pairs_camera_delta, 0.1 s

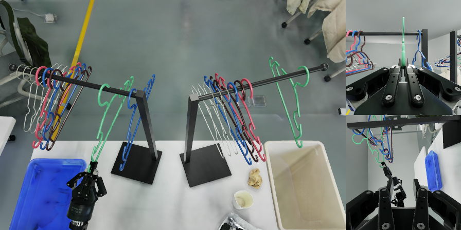R 168 365 800, -86 -43 29, 1 55 84, 39. L -250 157 781, 25 -96 8, 96 24 -14, 6. Camera 1223, -1 -48 -88

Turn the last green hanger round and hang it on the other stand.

R: position x=+0 y=+0 z=+0 rotation rx=+0.0 ry=-0.1 rz=+0.0 grip=+1 | L: position x=+11 y=-13 z=+17 rotation rx=+2.0 ry=+0.2 rz=+0.5 grip=-6
